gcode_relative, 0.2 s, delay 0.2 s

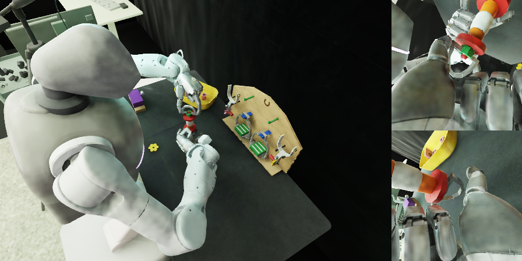R 412 36 99, 69 72 -11, 71 -70 -7, 89, tips -63 -46 200, -62 -152 199, -27 -79 96, -7 -82 91, 12 -87 82. L 410 55 212, -36 -48 -80, 71 -70 10, 64, tips -58 59 197, -59 138 198, -26 79 97, -7 82 92, 11 86 82. Camera 86 -554 926, 32 54 -78, 86 -51 0

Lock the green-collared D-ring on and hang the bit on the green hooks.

T1 G91 G1 X-3.9 Y-4.2 Z0.6 A0.0 B0.0 C0.0 S91.5
T2 G91 G1 X-0.8 Y-0.9 Z-0.5 A-0.3 B0.0 C-0.1 S21.0
